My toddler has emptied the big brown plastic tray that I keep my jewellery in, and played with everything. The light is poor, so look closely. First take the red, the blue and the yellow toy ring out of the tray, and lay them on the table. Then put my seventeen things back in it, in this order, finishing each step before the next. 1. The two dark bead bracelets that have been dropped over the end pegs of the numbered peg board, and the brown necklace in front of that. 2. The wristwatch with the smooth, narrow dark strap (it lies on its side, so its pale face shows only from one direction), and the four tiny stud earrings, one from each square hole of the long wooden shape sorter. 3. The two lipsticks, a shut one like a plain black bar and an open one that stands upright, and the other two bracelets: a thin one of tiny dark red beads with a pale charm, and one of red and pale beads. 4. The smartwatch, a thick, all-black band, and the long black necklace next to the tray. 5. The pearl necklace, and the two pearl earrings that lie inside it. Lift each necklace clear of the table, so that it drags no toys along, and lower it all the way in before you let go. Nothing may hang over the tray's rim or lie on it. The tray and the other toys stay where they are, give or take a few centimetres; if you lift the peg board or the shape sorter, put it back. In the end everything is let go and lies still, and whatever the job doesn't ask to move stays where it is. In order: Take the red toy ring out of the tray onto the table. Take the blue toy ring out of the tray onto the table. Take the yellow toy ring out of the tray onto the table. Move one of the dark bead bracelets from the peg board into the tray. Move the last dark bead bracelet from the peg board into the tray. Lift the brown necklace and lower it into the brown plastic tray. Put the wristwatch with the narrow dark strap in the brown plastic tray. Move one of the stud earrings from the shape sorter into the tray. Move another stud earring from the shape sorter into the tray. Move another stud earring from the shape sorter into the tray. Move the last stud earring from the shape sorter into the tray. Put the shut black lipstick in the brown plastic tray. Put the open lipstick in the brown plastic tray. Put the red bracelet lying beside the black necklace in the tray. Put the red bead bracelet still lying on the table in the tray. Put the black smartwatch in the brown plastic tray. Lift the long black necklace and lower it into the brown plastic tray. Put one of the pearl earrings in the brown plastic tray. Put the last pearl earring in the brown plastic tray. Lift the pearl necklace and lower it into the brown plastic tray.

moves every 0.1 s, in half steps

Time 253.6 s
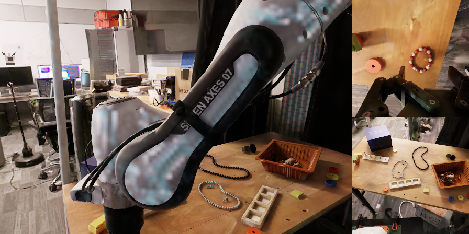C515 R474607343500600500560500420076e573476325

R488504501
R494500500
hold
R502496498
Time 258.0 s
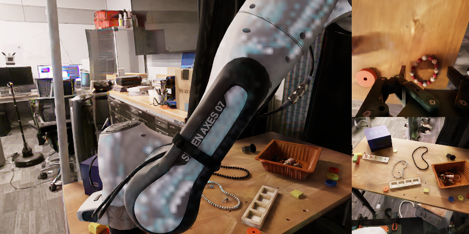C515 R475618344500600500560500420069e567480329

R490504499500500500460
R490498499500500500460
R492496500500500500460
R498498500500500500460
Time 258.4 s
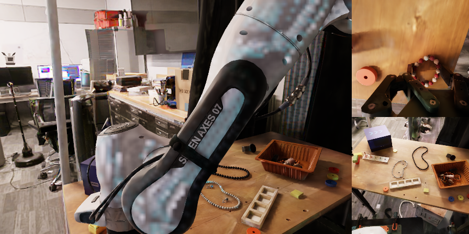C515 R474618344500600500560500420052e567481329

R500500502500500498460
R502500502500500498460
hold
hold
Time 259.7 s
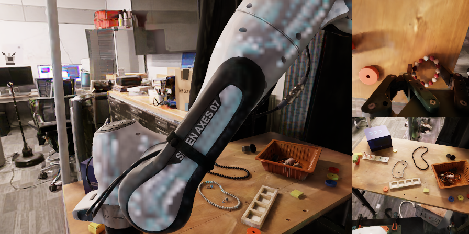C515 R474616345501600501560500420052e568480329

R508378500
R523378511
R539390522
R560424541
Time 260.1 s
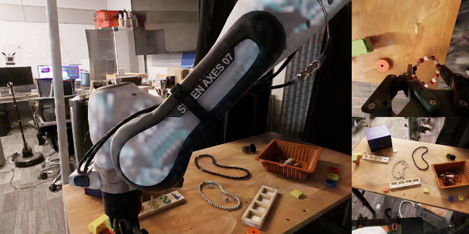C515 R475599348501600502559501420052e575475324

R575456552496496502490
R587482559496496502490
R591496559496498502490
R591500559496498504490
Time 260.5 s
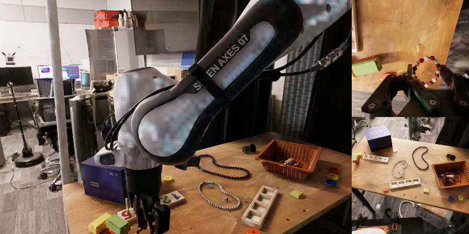C515 R485595357502600502559500420052e582472323

R587500559496498504490
R585498559496496506490
R581498561498496506490
R579498561498498508490
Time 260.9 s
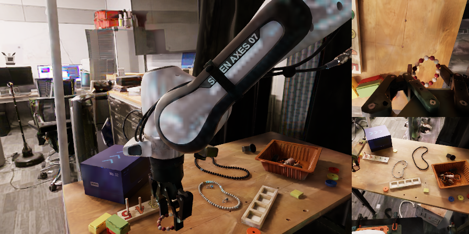C515 R496595368504600501560498420052e587470322

R579498561500498508490
R577498560500498508490
R577498560500496508490
R577498558500496508490
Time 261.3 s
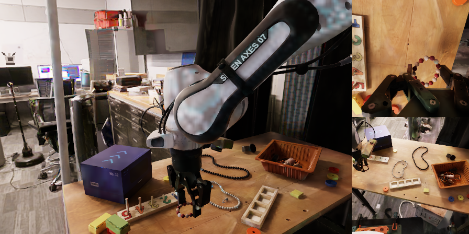C515 R507595378504600500560498420052e591469322

R575498560500498508490
R575498560499498510490
R573500560499498510490
R575500560499498510490
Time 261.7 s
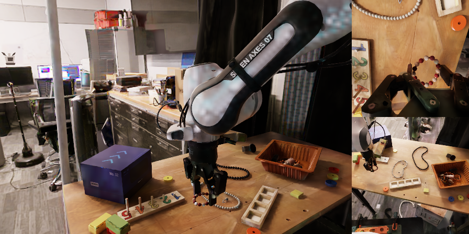C515 R518595388504600500559498420052e594469322

R573500560500498508490
R573500560500496508490
R571500560500496508490
R573500560502496508490
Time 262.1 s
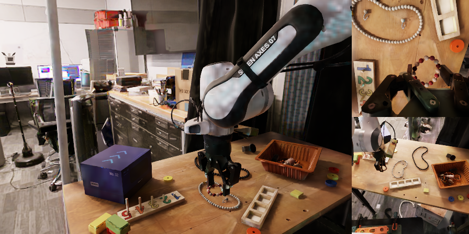C515 R529595398503600499559498420052e597468323

R573500560502498508490
R571500562502498508490
R571500564502496508490
R568500566502496506490
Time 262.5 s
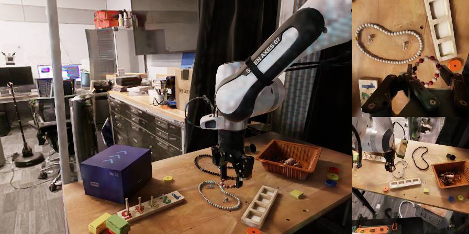C515 R541595408503600499559498419052e598468325

R566500568502496506490
R564500572502496506490
R564502574502496506490
R566506576502496504490
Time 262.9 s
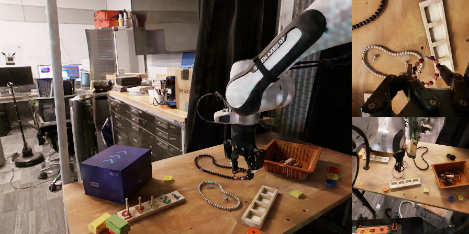C515 R551594417502600500559499419052e600469327

R566508578
R564508578
R566508578
R566508578
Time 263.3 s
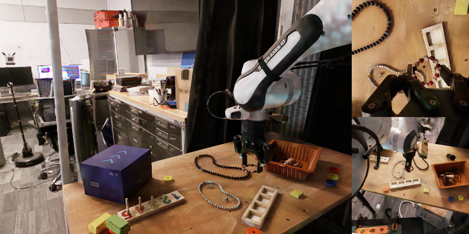C515 R562594427502600501559500419052e600470331

R566508576
R566508576498496504490
R564506576498498506490
R564506576498498506490
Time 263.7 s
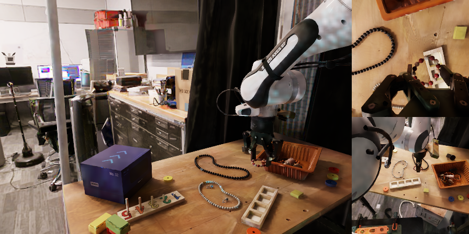C515 R573594438503600501559500419052e600471336

R564508576498498506490
R564508576498496506490
R564510576498496506490
R564510578498496506490
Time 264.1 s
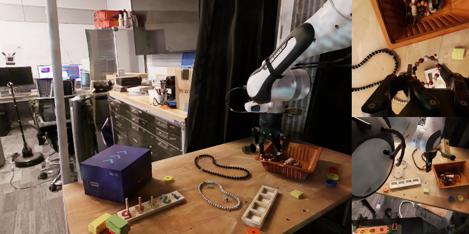C515 R584594448502600501559499420052e600474342

R564510578498496506490
R564510578498498506490
R562510580498498506490
R564510580498496506490
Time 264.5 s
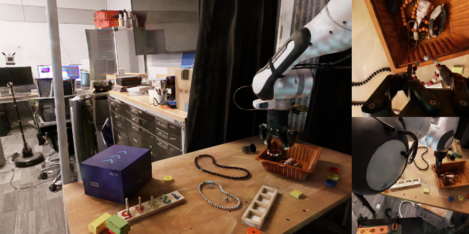C515 R594594458503600501559499419052e600477350

R564510580498496506490
R564510582498496506490
R564512582500496506490
R564512582500496506490
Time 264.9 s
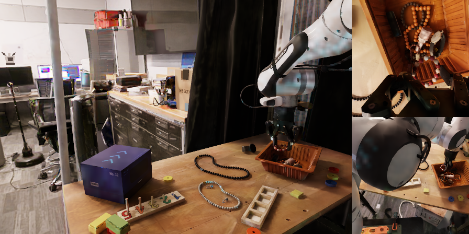C515 R605593468503600500559498420052e602482357

R564512582500496508490
R566514582500498508490
R565514584500498508490
R563526584500496508490
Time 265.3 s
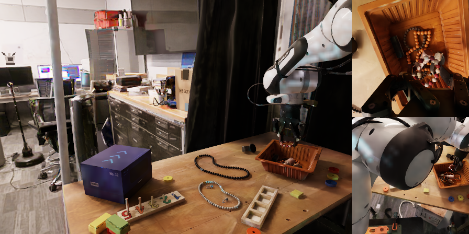C515 R616594478503600500559498419052e604488365

R562538582500496508490
R541536562500496508490
R527552550500496508490
R514558539500496508490
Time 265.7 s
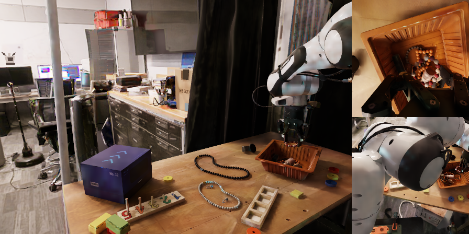C515 R623598485504600499559497419052e606495372

R508560533502496508490
R505548526502496508490
R503544522504496508490
R499538520503496510490
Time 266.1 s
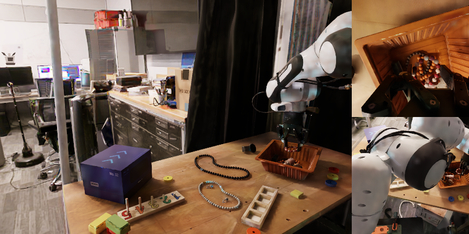C515 R624604487505600498559495420052e606500376

R497536518505496510490
R497534518505498510490
R499530516505498510490
R499530516505498510490
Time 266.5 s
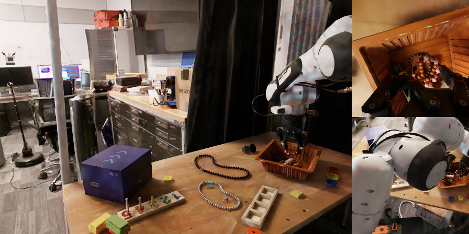C515 R625607487504600497559495420052e606502377

R497530516505498510490
R497530516506496508490
R497530516506496508490
R497524516506496508490
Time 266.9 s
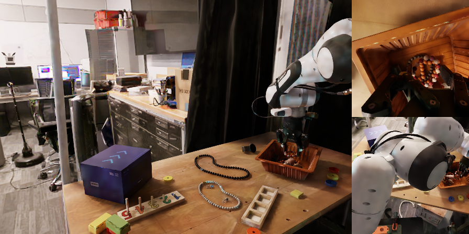C515 R625610487504600497559495420052e606503378

R497518516506498508490
R497514514508498508514
R497512514508498508513
R497512512505498510513
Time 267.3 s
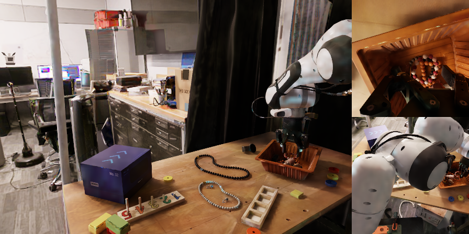C515 R624610488504600498560496420061e606503378

R497514510505498510507
R500512508504498508500
R502510506504498504500
R500506502
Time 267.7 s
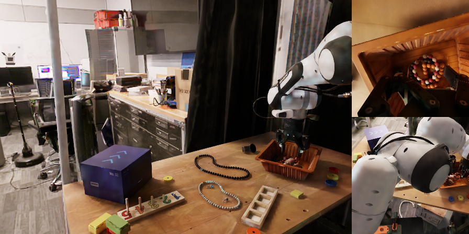C515 R625612489501600500560500420065e608504378

R496502500
R496500498
R496498496
R500498496
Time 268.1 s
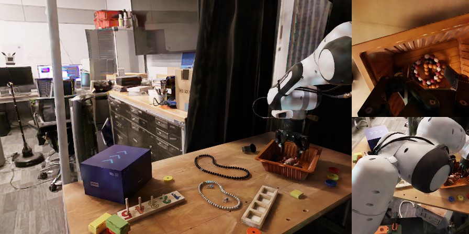C515 R624612489500600500561500420065e608504378

R500498496
R500498496
R500498496
R500498496
R500498496
R500498496
R500496496
R500496498
R500496498
R500496498
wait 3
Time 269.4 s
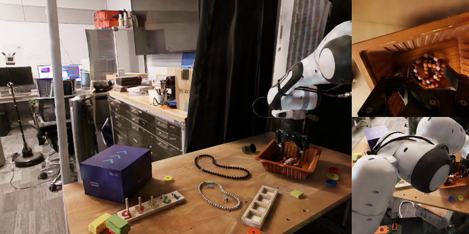C515 R624612489500600500561500420065e608503378

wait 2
R502476500
R500450500
R492420506
R484400507
R465408522502506502500
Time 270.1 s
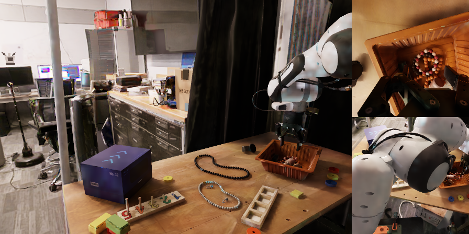C515 R623602490499600502561502421065e607500376

R452424535506514502500
R437456549510520503500
R425482554510522503500
R418498562512522505500
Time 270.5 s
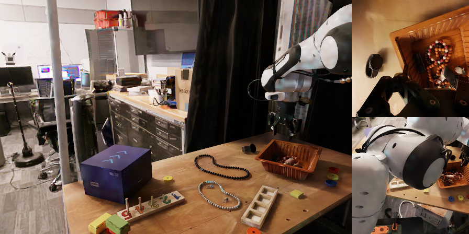C515 R614593495499600507555507417065e605498374

R418506572516524505500
R420510578516524505500
R421512582516524505500
R425514580516522507500
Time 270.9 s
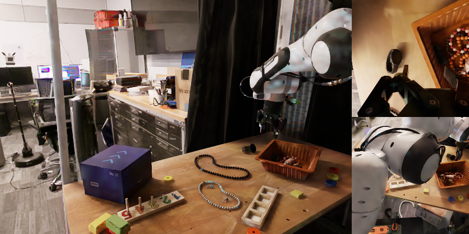C515 R602592502498599515546514412065e601501376

R432516576516522507500
R444516567514520507500
R455522558512516505500
R465526548508512504500
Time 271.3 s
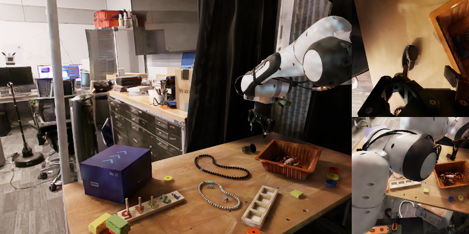C515 R593594509498598521539520410065e598504378

R474528543506510502500
R478526539506508502500
R480524537504506502500
R480522533504506504500
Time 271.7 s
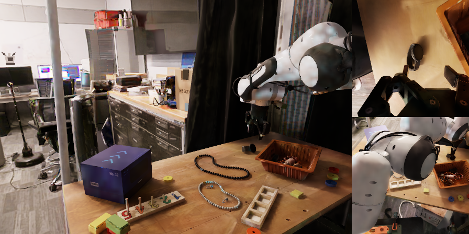C515 R591596511498597523537522410065e596507379

R482520531504506504500
R486522529504506504500
R489524525502504502500
R489520523
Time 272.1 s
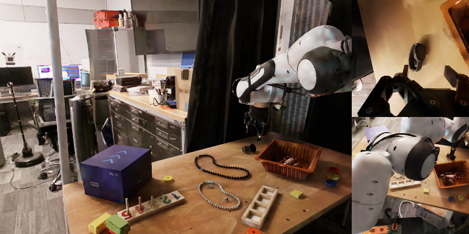C515 R590598512498597524536523410065e596509380

R491516522
R491512522
R493510520
R493510520
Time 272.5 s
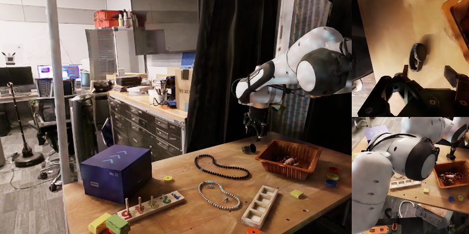C515 R589599513499597524536523410065e596510381

R493510518
R493510518
R495506514
R497500510
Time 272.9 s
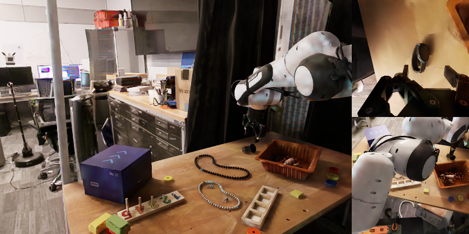C515 R588600515499597525535524409065e595512382

R502496504
R502494500
R502494496
R500498494
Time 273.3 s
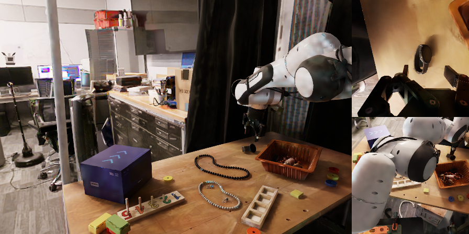C515 R589600516498597525534524409065e596513382

R498500492
R498500494
R498500494
R500500496
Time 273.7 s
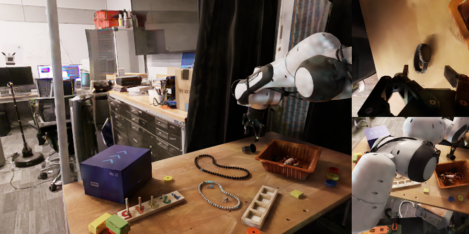C515 R588600516498597525534524409065e596513382

R500498496
R500498496
R500518504
R499538510502498500500
R499538510
R499546518
R501546526508496500500
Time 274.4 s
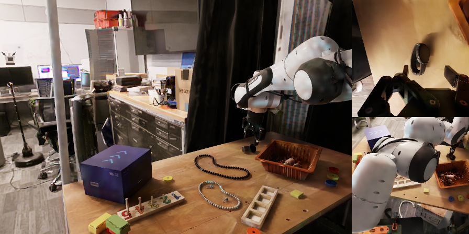C515 R588605515498597523534522409065e596515383

R500534528508496500500
R500532528508496500500
R501528526506498500500
R501520526506498500500
